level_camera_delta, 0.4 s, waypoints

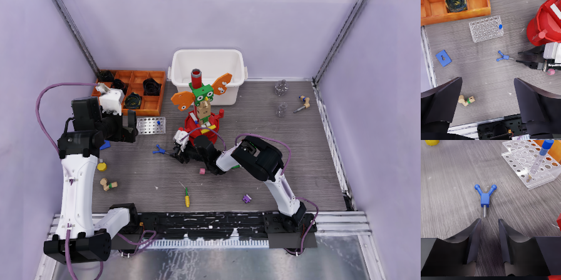R -159 937 474, -91 23 35, 36 -2 93, 30. L -296 688 434, 13 66 74, 98 0 -17, 86. Camera 968, 0 87 49, 100 0 0

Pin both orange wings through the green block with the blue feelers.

R482509502499499501499 L500500500500500500501
